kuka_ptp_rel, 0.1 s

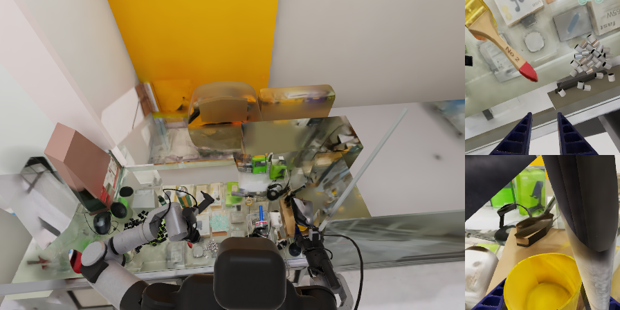R joints 27 -33 0 -125 -30 9 -90, 384 -310 111, 97 14 -20, 14 -99 0, 61. L joints -47 70 -33 -133 77 98 40, 295 214 137, 13 -4 -99, -31 -95 0, 26. Camera -42 -3 1177, 62 3 -78, 2 -100 -2

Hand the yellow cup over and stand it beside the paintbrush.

R: PTP_REL {A1 2.78, A2 -0.42, A3 -0.95, A4 -2.88, A5 -0.29, A6 0.13, A7 0.30}
R: GRIP(54.3)
L: PTP_REL {A1 -3.28, A2 -2.78, A3 -1.61, A4 0.21, A5 -0.70, A6 1.55, A7 1.86}
L: GRIP(25.5)
